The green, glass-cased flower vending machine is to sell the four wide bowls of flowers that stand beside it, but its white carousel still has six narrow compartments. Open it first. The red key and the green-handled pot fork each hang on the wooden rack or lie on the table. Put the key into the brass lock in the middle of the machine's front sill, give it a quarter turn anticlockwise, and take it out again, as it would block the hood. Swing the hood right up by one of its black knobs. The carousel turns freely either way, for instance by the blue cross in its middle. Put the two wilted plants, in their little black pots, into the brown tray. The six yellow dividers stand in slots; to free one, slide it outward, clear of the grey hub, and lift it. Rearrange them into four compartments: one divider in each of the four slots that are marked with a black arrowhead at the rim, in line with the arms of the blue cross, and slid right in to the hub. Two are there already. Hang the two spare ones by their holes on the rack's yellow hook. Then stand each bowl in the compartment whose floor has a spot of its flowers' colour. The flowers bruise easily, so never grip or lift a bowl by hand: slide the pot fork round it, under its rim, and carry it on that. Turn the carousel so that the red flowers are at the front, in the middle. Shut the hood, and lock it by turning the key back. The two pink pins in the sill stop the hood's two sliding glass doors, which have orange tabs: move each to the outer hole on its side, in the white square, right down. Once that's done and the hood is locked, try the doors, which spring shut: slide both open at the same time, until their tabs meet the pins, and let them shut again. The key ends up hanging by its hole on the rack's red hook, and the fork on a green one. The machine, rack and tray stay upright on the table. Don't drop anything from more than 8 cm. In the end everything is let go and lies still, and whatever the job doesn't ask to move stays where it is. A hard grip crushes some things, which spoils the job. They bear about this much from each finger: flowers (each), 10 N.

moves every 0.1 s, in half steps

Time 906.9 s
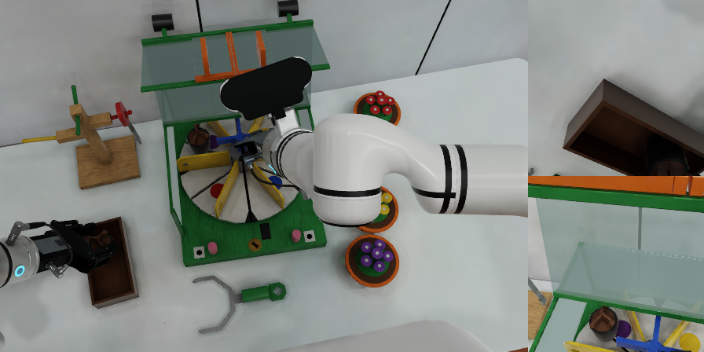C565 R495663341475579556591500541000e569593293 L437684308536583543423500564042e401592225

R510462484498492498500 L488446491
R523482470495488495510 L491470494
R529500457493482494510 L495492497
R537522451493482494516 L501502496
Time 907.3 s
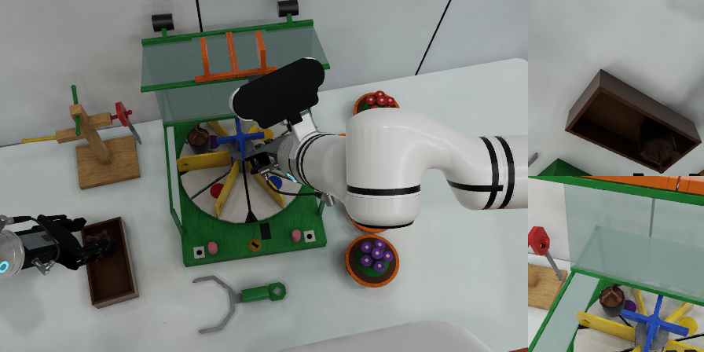C565 R499661334471582550586499551010e575590294 L435678308536583543423499564042e399588224

R536526456495486497510
R528524463496488499506
R522518472496490499500
R513510484
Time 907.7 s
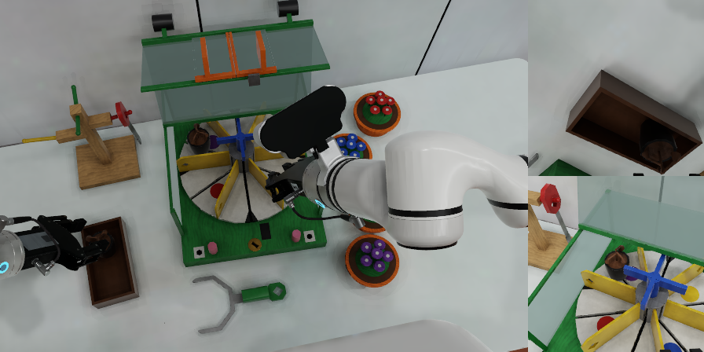C565 R504665327468583545582499558017e583591292 L435678308536583543424499564042e399588224

R509508486498496500500
R510508482498494500500
R512508484498494498500
R509506488e512510490
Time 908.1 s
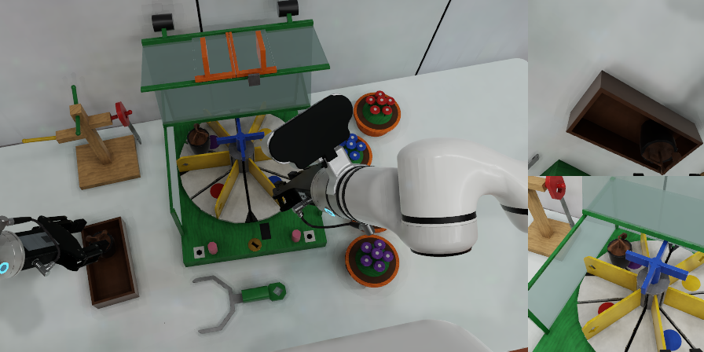C565 R506666324468584543579499561017e585591291 L436678308536583543424500565042e399588224

R507508487498496500500e512510490
R506508489
R504504489500496500500
R504504489
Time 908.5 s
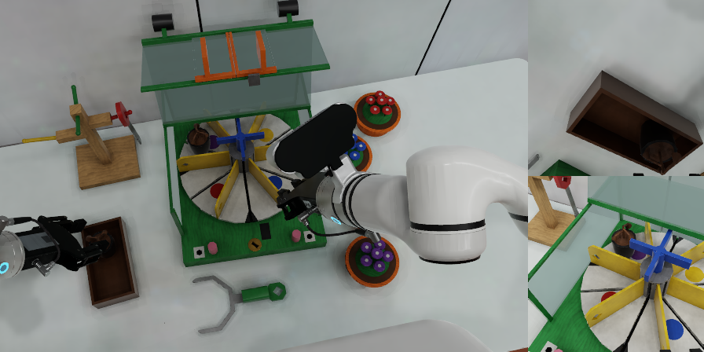C565 R507668321467585542578499563017e587592290 L436678308536583543424500565042e399588224

R504504493500498500500
R503502496
hold
hold
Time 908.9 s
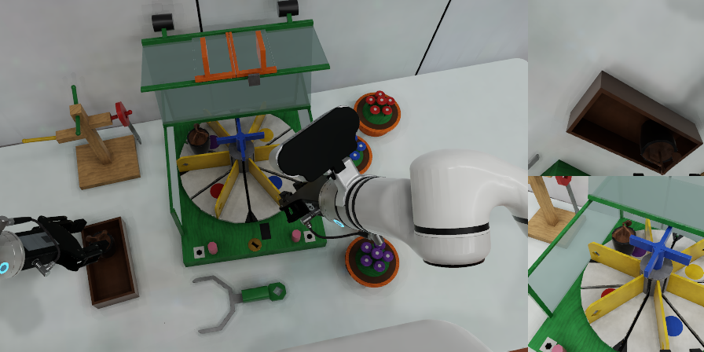C565 R508668321467585542578499563017e588593290 L436678308536583543424500565042e399588224

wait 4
R489514512
R478528526
R472532529
R471528522
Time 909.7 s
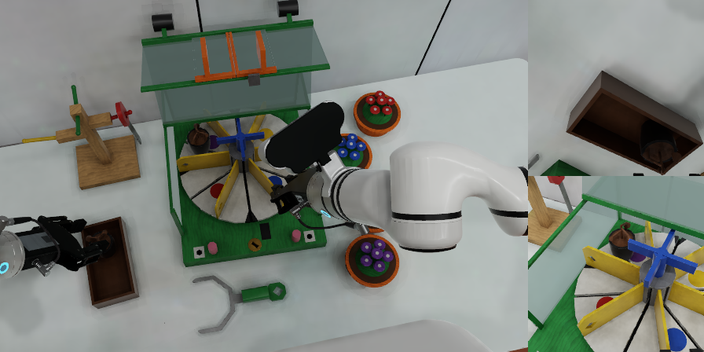C565 R504673326467585542578499563017e584594290 L436678308536583543424500565042e399588224

R476524515
R484512507
R489512504
R489514506
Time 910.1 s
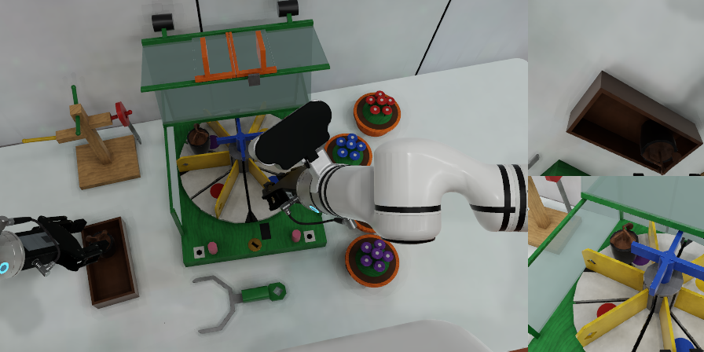C565 R502677328467585542578499563017e581595290 L436678308536583543424500565042e399588224

R491514506
R491510504
R493510503
R491510502
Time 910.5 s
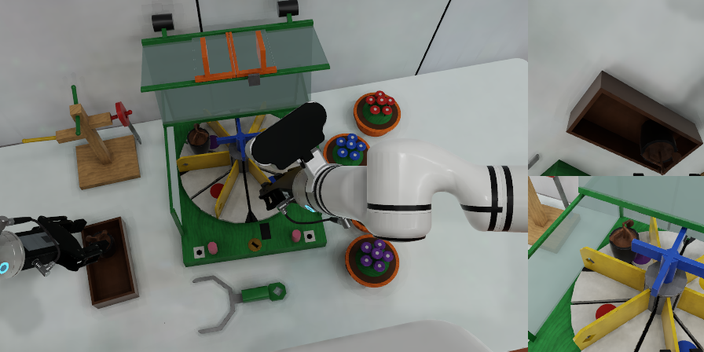C565 R501679329467585542578499563017e580596289 L436678308536583543424500565042e399588224

R491508504
R493508505
R493506503
R496504501500500500483
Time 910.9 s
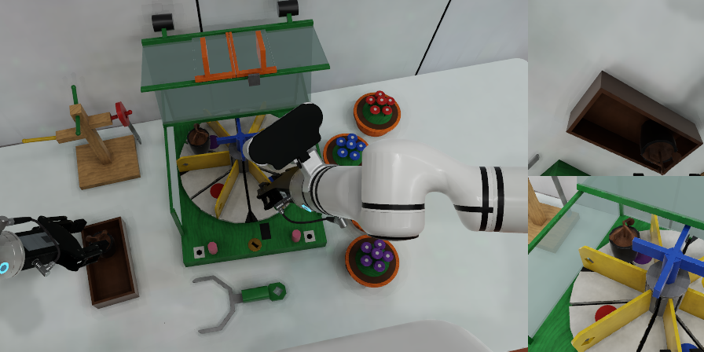C565 R500681330467585542578499563013e579597289 L436678308536583543424500565042e399588224

R496500501500500500483
R498498500500500500492
hold
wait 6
R503500496
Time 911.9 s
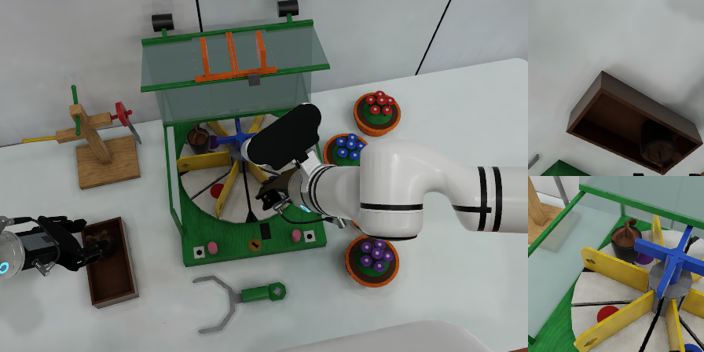C565 R500681330467585542578500563003e579597289 L436678308536583543424500565042e399588224

R508500489
R511502486
R513502486
R508486493
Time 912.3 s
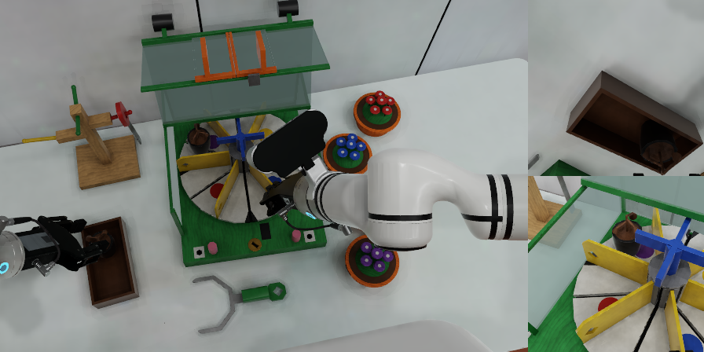C565 R502680328467585542578499563003e580597289 L436678308536583543424500565042e399588224

R505472497
R493478494496514499498
R484492487493530496498
R472498478493532496498
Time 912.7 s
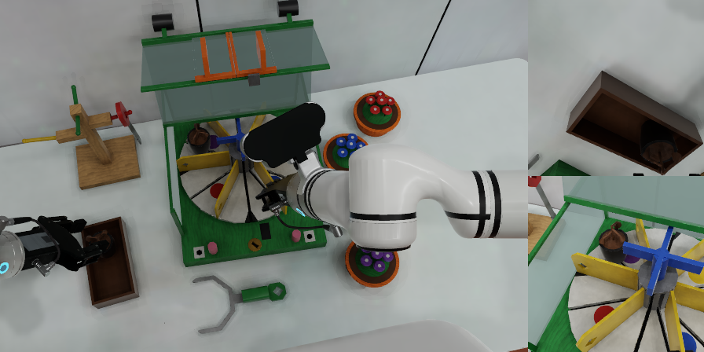C565 R501677327475586543586500550003e575597289 L436678308536583543424500565042e399588224

R468498479495530497498
R471500482495528497498
R473500484494524499498
R478502487496520499498
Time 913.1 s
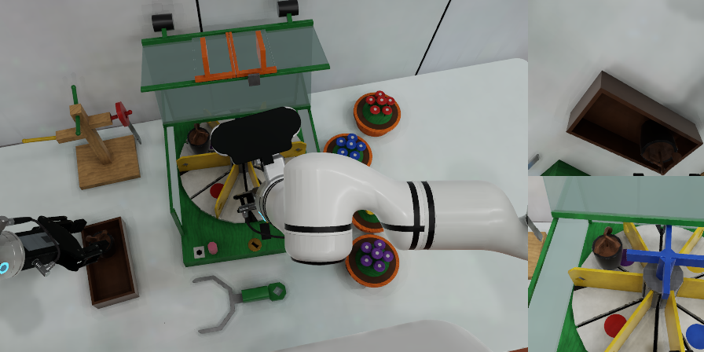C565 R496676324485588544595500531003e562599288 L436678308536583543424500565042e399588224

R488502491498510498498
R489502492498508500498
R489502494496512499498e472482506
R487502493496514499498e463476509
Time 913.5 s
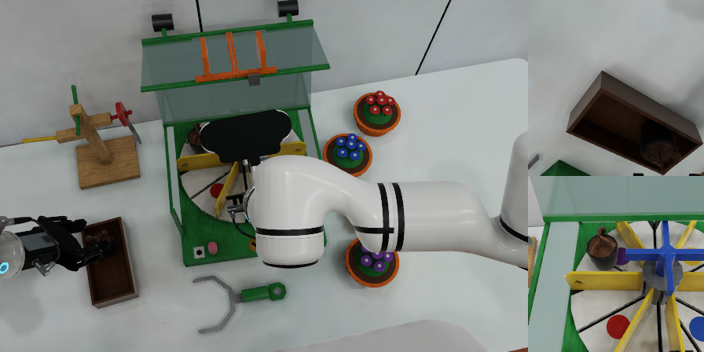C565 R495677323490589544598500521003e555598287 L436678308536583543424500565042e399588224

R483498494498512500498
R487500493498510500498
R491502492
R497502495e493492503
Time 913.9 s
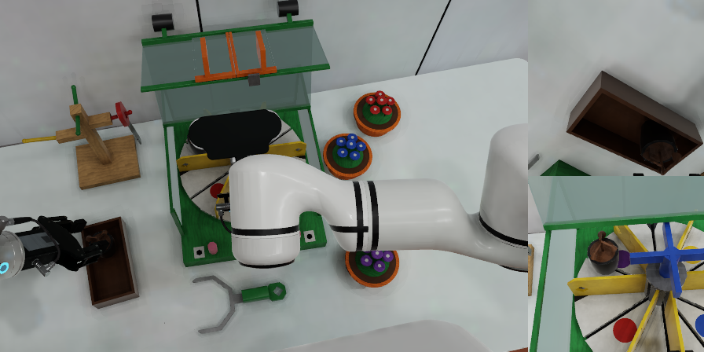C565 R493677323493590544599500516003e551596287 L436678308536583543424500565042e399588224

R499502496
hold
hold
hold
R498504498
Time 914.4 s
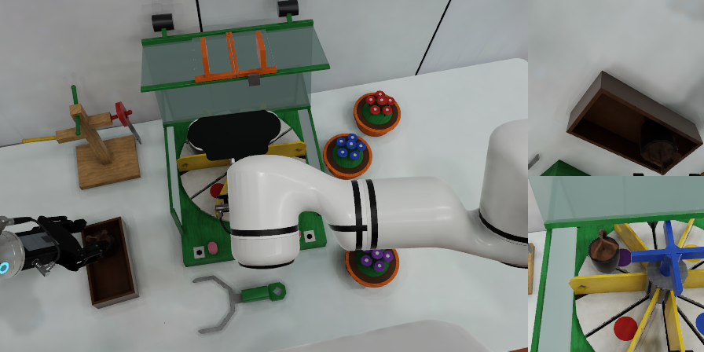C565 R492677323493590544599500516003e551595287 L436678308536583543424500565042e399588224

R496508497
R496510497
R498508500e491486506
R500504500e494480511
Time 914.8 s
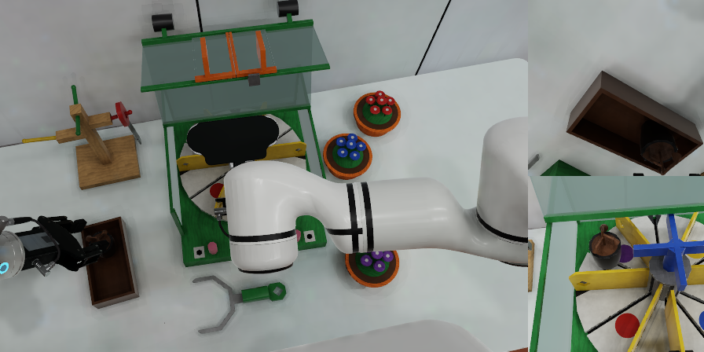C565 R492678322493590544599500516003e550595288 L436678308536583543424500565042e399588224

R502500502
R504500501
R506502501
R506502501
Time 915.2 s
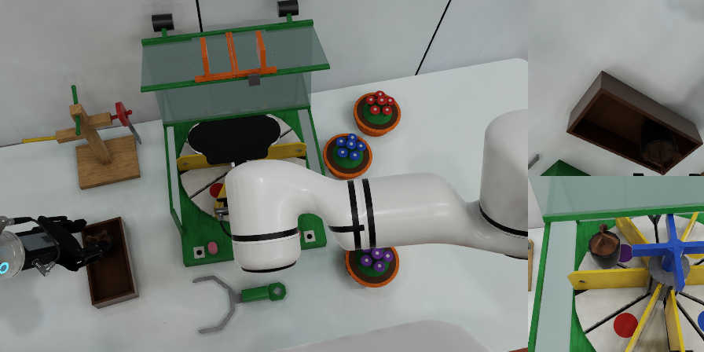C565 R492678322493590543599500516003e550593289 L436678308536583543424500565042e399588224

R506502501e496484509
R502502500e492480511
R499500504
R497504504506500499498
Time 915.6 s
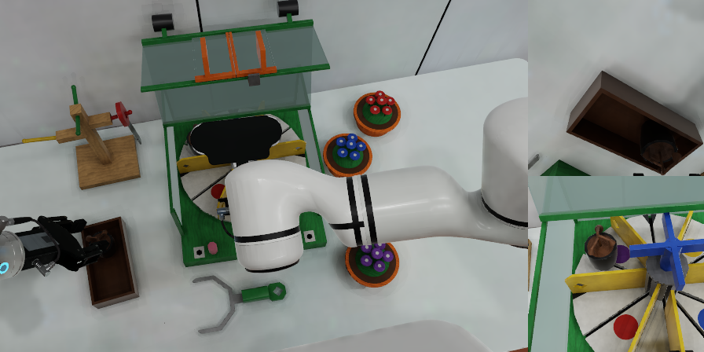C565 R493679322493589544599500515003e550591290 L436678308536583543424500565042e399588224

R498510502510500500498
R498508500508498500498
hold
Re497490504
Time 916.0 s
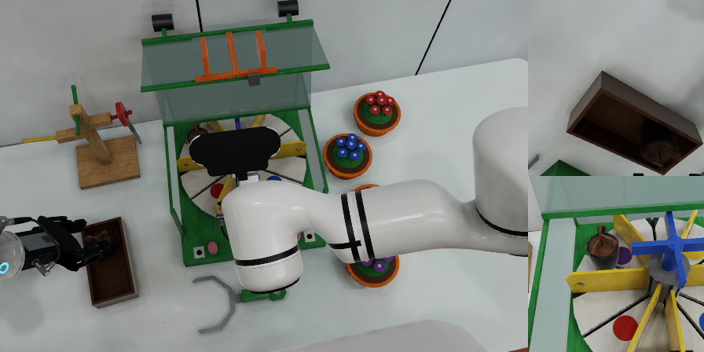C565 R492680323493587548599499516003e549592289 L436678308536583543424500565042e399588224

Re497490505
hold
hold
hold
R499502506
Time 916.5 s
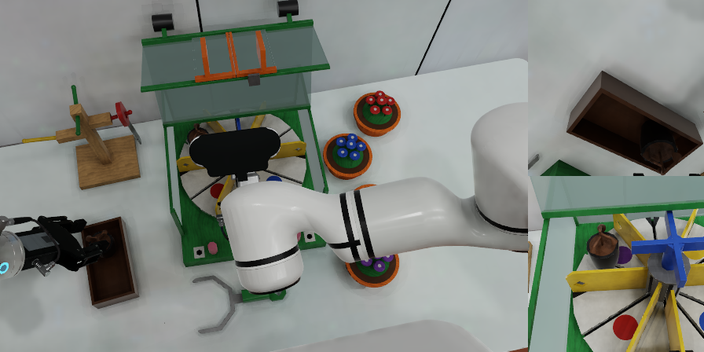C565 R492680323493587548599500516003e548591289 L436678308536583543424500565042e399588224

R498504510
R500502512
R500500510
R498500508
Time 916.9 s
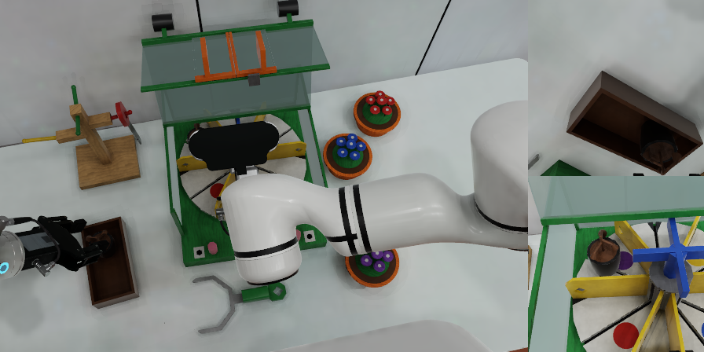C565 R492681325493587548599499516003e548591289 L436678308536583543424500565042e399588224

R500502508e496482509
R498502510e496480509
R498500510
R501500504
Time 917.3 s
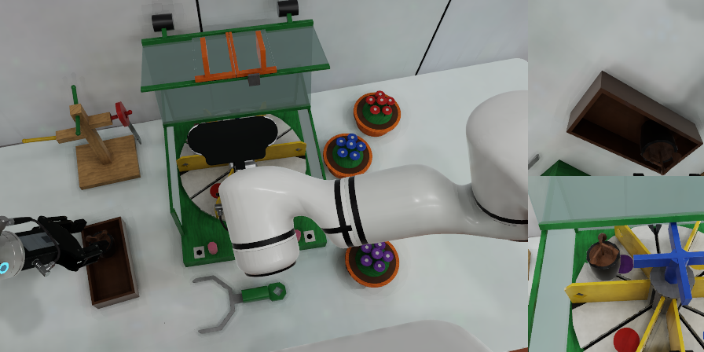C565 R492681326493588548599499516003e547589290 L436678308536583543424500565042e399588224

R501500504
R501500504500498500514
R501500504500498500513
R501500504502500500510
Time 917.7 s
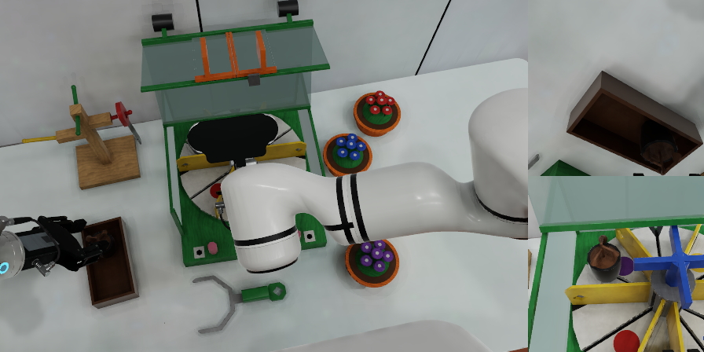C565 R492681327492587548599500517014e547588290 L436678308536583543424500565042e399588224

hold
hold
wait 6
R503476486 L519484506500498498500
R506450473 L540466513
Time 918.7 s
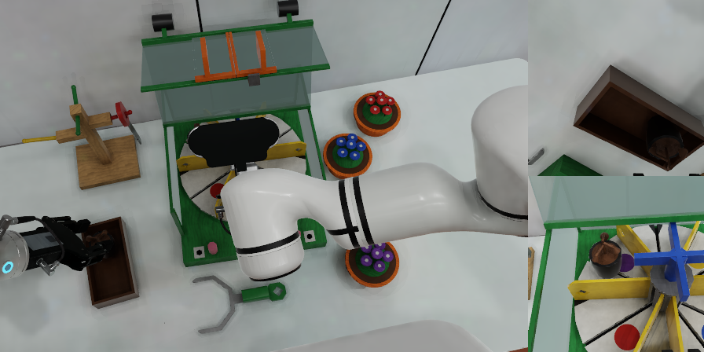C565 R492678324492588548599500517014e548588291 L439677308536583542423501563042e398587224

R517448479 L549454520500498498495
R529458488 L548454522500496500495
R531468490 L543460519
R545472491 L543464517502498502490
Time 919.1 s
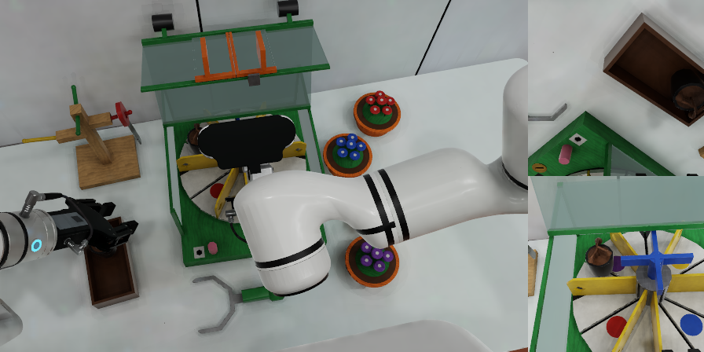C565 R497670320491587548598500518014e553584294 L449668311536583543420503560036e398583230

R560472488502500500500 L545468518500492502494
R573472491 L551466519500494502494
R547482500 L532478513
R547484502 L536484512502496500494
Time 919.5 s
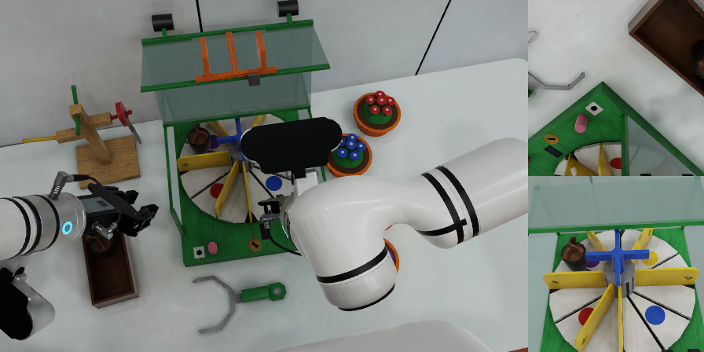C565 R507665317491587548598500518014e562582297 L457663314533583544417503556028e400582235

R560482494502498500500 L546486514500488502489
R577482496 L565480520502490502491
R551486502 L542486515502494502495
R540486502 L544498515502492502500
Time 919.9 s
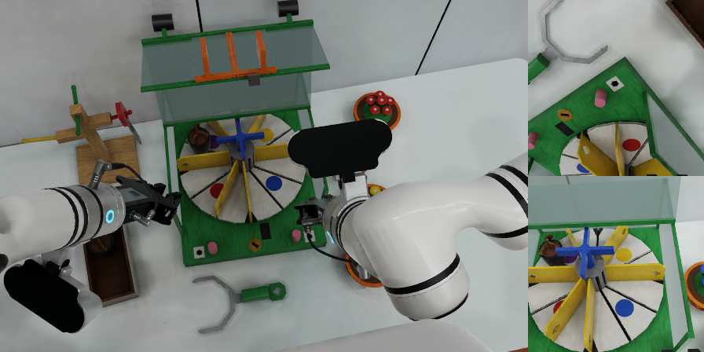C565 R518662315490587548598500519014e572580298 L466661317528584547412502548019e404586242

R540484496 L544506515500486502500
R541486498 L556504514500492502500
R533488501 L543504511500492502500
R520494502 L527502508
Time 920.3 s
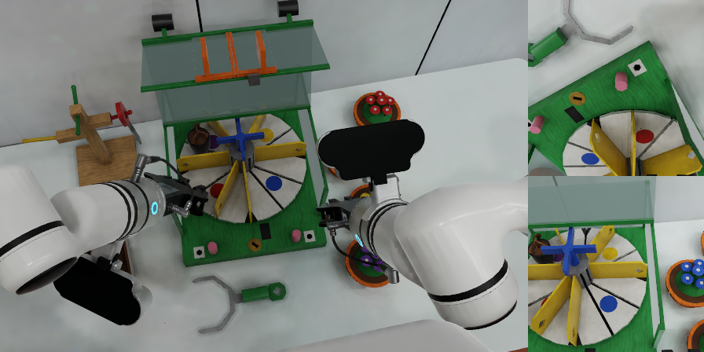C565 R524660314490587548598500519014e577578299 L474662320523584548409502541019e412591249

R509498504 L522504505500496502500
R503498505 L517506506500494502500
R504498503 L522506505500496500500
R504498503 L513506505
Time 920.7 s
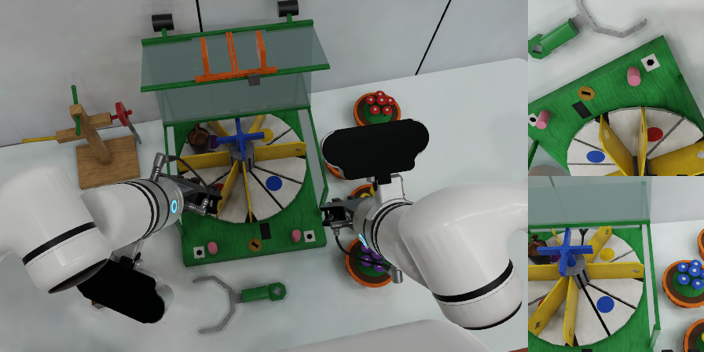C565 R525660314490587549598500519014e578578298 L478663321521585549407501538019e416594251

L513504505500498502500
L511504504e519514506
L514504503500498502500e520516504
L512506502500494500500
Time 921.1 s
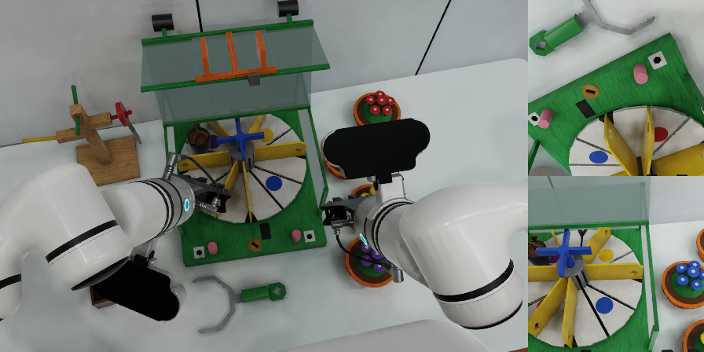C565 R525660314491587549598500519014e578578298 L480664321519585549407500536019e419596253

L510502502
L504500501
hold
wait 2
L501522506
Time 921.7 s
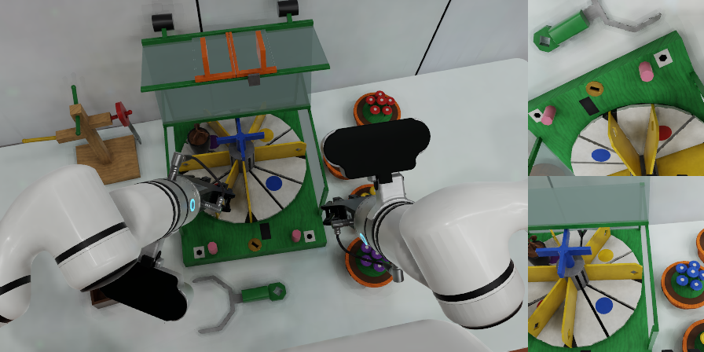C565 R525660314491587549598500519014e578578298 L481665322518585550406500535019e421597253

L502544511
L504550509
L506542509
L507536508500502500500
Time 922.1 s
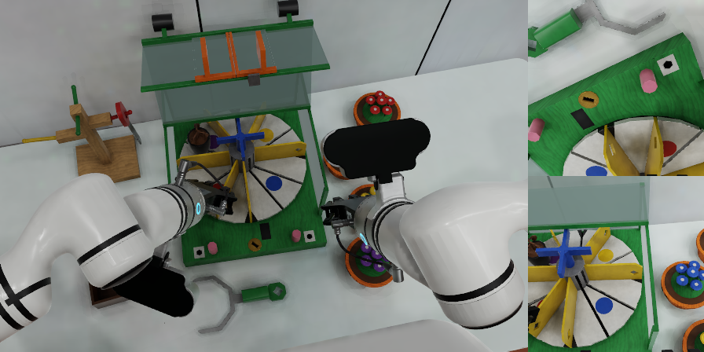C565 R525660314491587549598500519014e578578298 L481674324518585550406500535019e423600252

L505520503
L505514505
L506516509
L507516508
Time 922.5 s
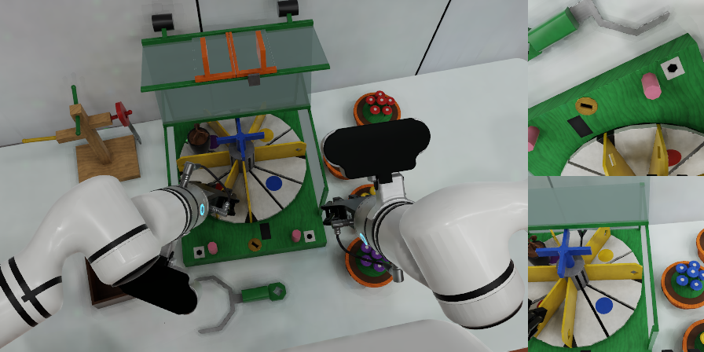C565 R525660314491587549598500519014e578578298 L482678325518585549406500535019e425601252

L507510506
L505508507
L505510507
L507512508
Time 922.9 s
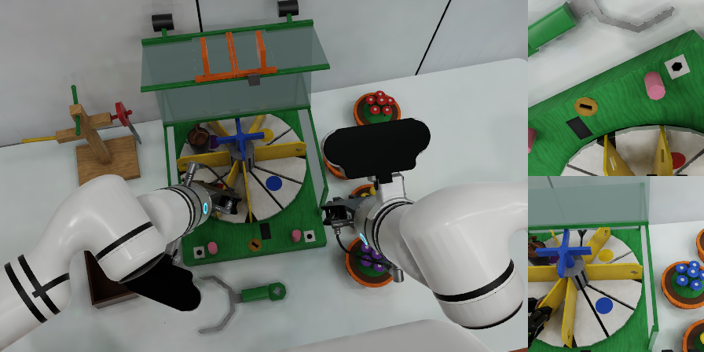C565 R525660314491587549598500519014e578578298 L482680327518585549406500535019e426602252

L505510505
L505504503500502500481
L504502503500502500481
L502500500500500498492e503508495
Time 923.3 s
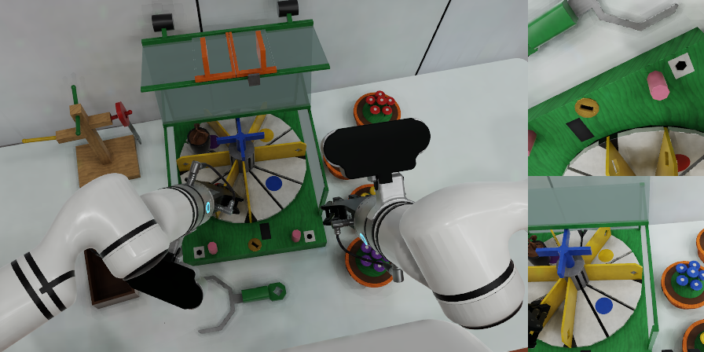C565 R525660314491587549598500519014e578578298 L483681327519585549407500536003e427602253

Le502508492
hold
hold
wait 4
L497500495
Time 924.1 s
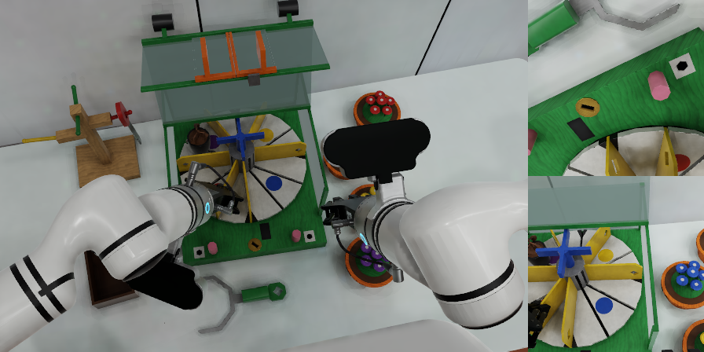C565 R525660314491587549598500519014e578578298 L483681327519585549406500535003e427603252

L494500489
L493500484
L491500484
L494480489
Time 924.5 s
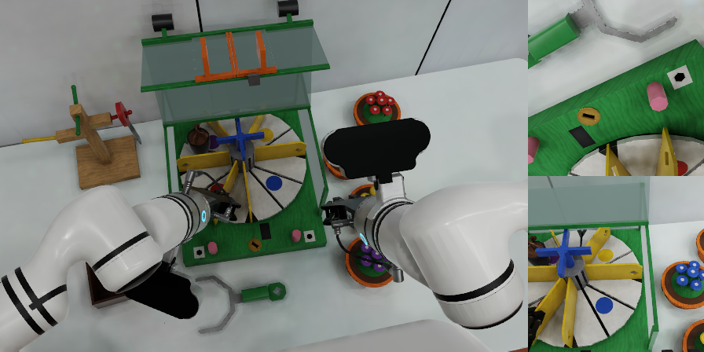C565 R525660314491587549598500519014e578578298 L482680324519585549406500535003e425603250

L495462493
R474500515506496501500 L493442496504506509498
R451500529509492504500 L487434493507512516498
R450498522507490506500 L491446496505510513498
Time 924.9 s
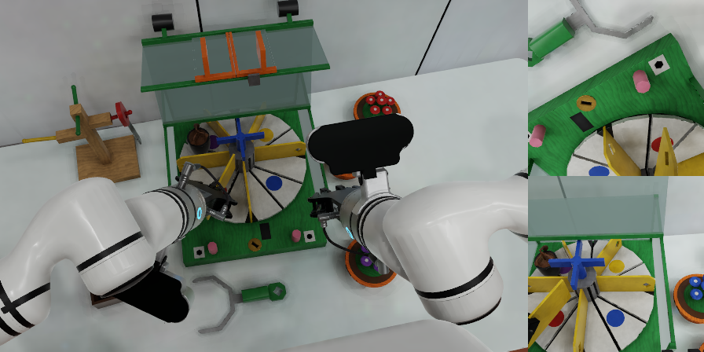C565 R520660318488584552598501522014e575579299 L481669322516585550409494540003e422599252

R450498522507492504495 L486454497505510513498
R441496530509492504495 L487448493507514518498e495482513
R430492532511490504500e466514497 L483444492506516520498e497478516
R455494521507492504500e480512496 L491464496504510511498
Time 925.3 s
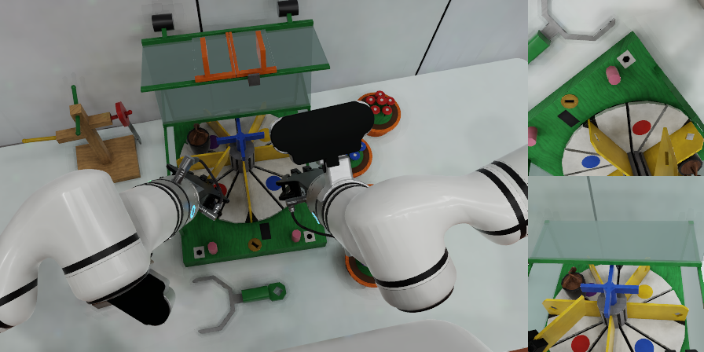C565 R510659324483580557596501527010e570580298 L478659321511584552414482548003e421595255

R453498519507492504500 L486468497503508513498
R442498531509492504500 L483462492505512517498
R430496532511490504500 L483454494506516520498
R453498519507492504500 L486470497503510513498
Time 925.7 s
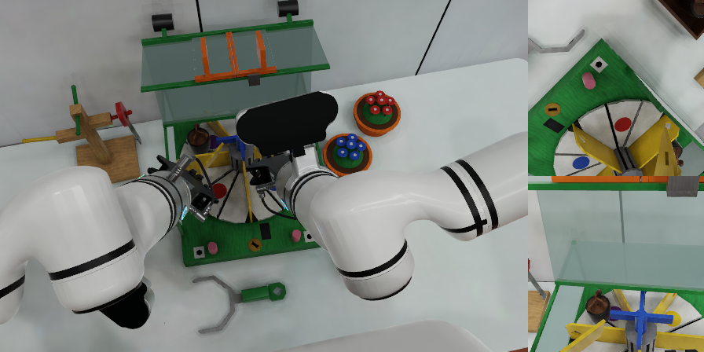C565 R499658331478576561595501532010e564581298 L475652320506584554421471554003e420590258

R453504519507492504491 L486470499503510513498
R443510529512490502491 L481466494504516519498
R435510529513488505500 L477462495506516520498
R447522520513490505500e482538480 L469462493505520524498
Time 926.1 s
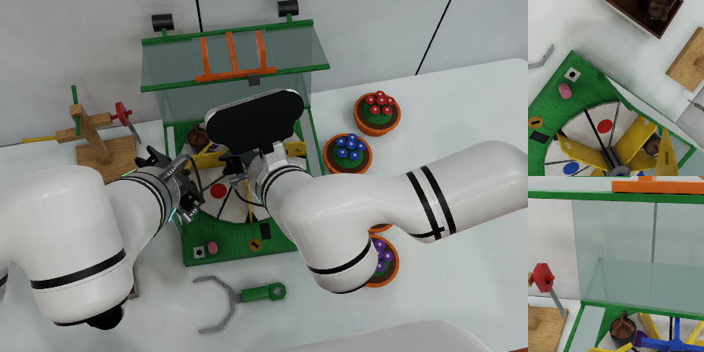C565 R489660337473569567593500538000e560584296 L471645318502583556432460561003e419584261

R462534515511490504500e489548475 L463460492504524529498
R479542504504494503500 L456464495506524532498
R489538502 L456470495506524530498e486470499
R502520498 L454478494504522529498
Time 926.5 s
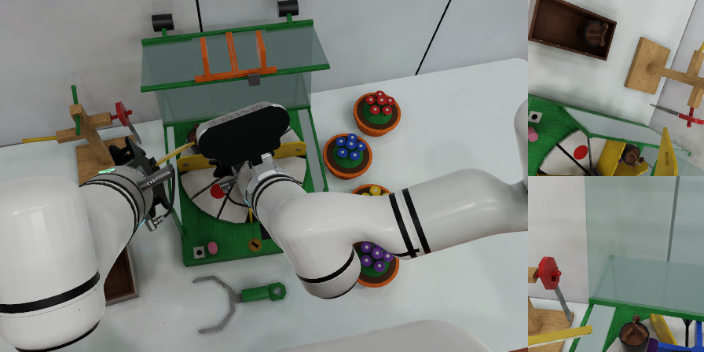C565 R486667339470566568591500541000e559590293 L463639317494580559455445570003e416576261

R514508493 L452482496502522529498
R521500498e526516495 L449488498502524531498
R524500501e528518494 L449494500502524531498
R528504504 L451500500500524529498
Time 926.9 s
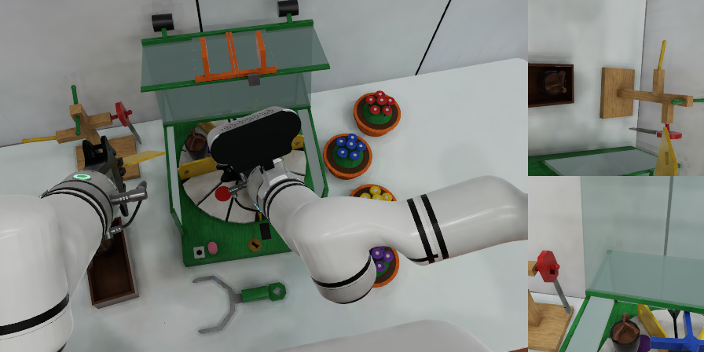C565 R488667338468566568591501542000e563593292 L453637316488578562482437576003e411570259

R529504508 L447504501500524529498
R524502513 L445510501500522529498
R521502515 L445514501498522528498
R517502516e519510496 L446520503498524528498
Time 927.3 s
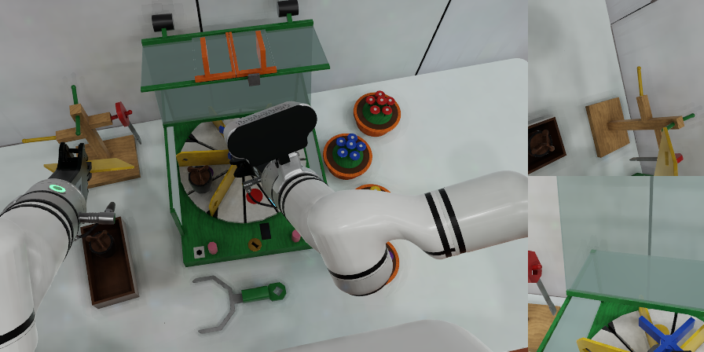C565 R493667340469567568591500542000e567592293 L443640316483575564511437577003e406567254

R513502515e518512493 L443524507498524528498e476500468
R509502514 L443528507498524530498
R505502513 L443532507498522528498
R503500513 L447536509496524528498
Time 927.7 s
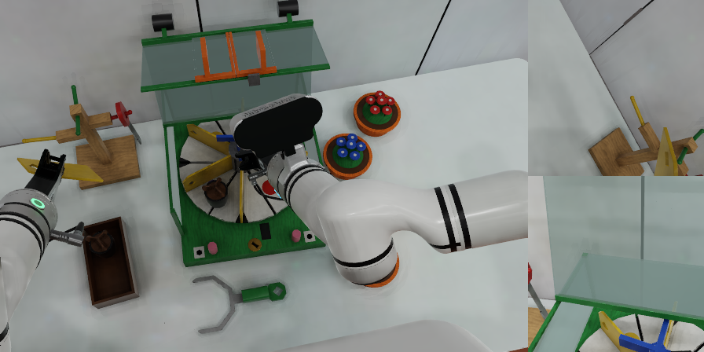C565 R494667343469567568591500541000e569593292 L431646318479572566538444573003e402567248

R502500511 L445538511496524528498
R500500508 L448538514496524528498
R498500508 L448542514496526528498
R499500506 L453542519496526528498e488528471
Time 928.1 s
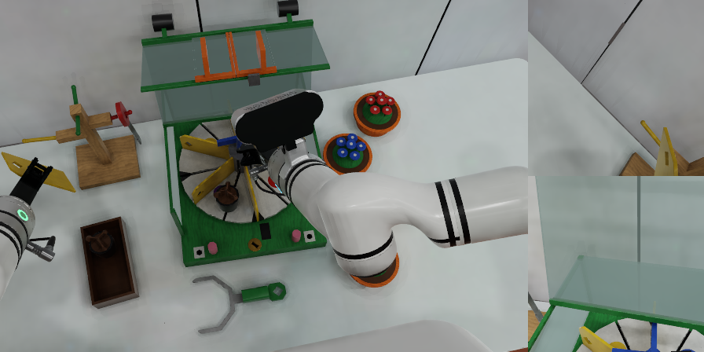C565 R494667345469567568591500541000e569593292 L421654321477569569563457565003e400567245

L451544518496526528498e490536469
L459550518495524523498
L461550518493526525498
L470544526495528525498e502534488
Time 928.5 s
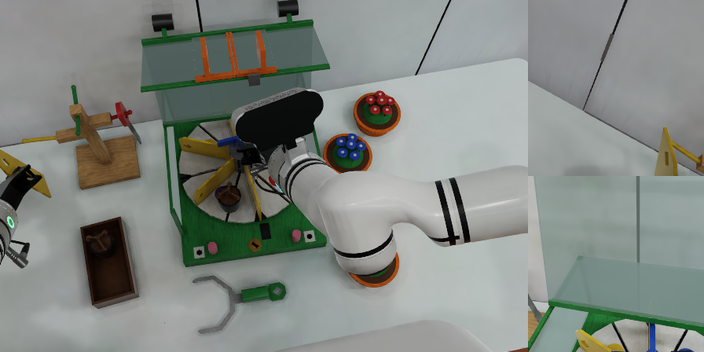C565 R494667345469567568591500541000e569593292 L411663326476567571582474552003e399573242

L475540530495526523498e503542484
Re501508494 L487532512498514512498
Re501510494 L493524513498514510498
R500504498 L494522521497518514498
